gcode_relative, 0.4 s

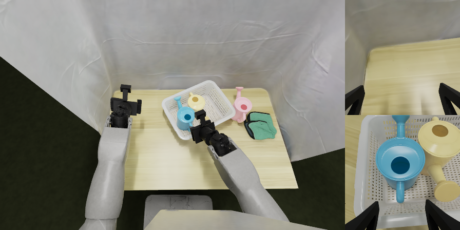R 474 -56 172, 65 29 -70, 41 -91 0, 55. L 589 276 203, 78 8 -62, -2 -99 -14, 89. Base. Head 0 64. Camera 164 64 926, 44 -1 -90, 1 -100 1

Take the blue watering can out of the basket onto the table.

T1 G91 G1 X23.7 Y3.7 Z-42.8 A-2.5 B4.3 C-0.8 S40.0
